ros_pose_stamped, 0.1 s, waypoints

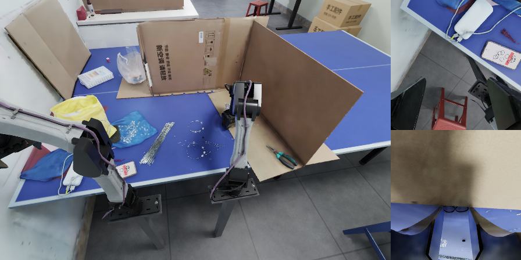R 383 -291 13, -1 1 -100, -97 -22 1, 35. L 97 476 330, 45 31 -84, 57 -82 1, 87. Camera -306 14 793, 66 -12 -75, -18 -98 0
right_pose: {position: {x: 0.3829, y: -0.2910, z: 0.0125}, orientation: {x: -0.782, y: 0.623, z: 0.008, w: 0.003}}
right_gripper: {position: 0.0346}
left_pose: {position: {x: 0.0972, y: 0.4758, z: 0.3301}, orientation: {x: -0.915, y: -0.287, z: -0.273, w: 0.082}}
left_gripper: {position: 0.0870}

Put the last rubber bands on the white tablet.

right_pose: {position: {x: 0.3928, y: -0.2946, z: 0.0645}, orientation: {x: -0.781, y: 0.622, z: -0.056, w: 0.027}}
right_gripper: {position: 0.0309}
left_pose: {position: {x: 0.0976, y: 0.4748, z: 0.3300}, orientation: {x: -0.916, y: -0.285, z: -0.270, w: 0.081}}
